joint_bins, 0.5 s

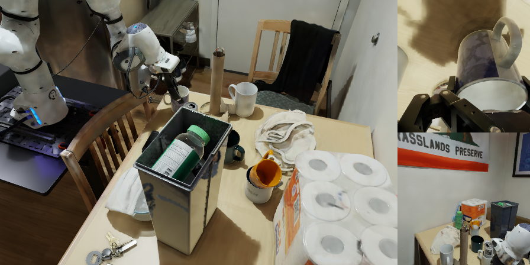R joints 28 20 -2 -149 -8 194 4, 466 246 78, 36 20 -91, -49 87 0, 79. Camera 871 -717 891, -23 68 -70, 95 33 1

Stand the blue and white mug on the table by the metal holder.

129 136 127 130 128 134 128 110
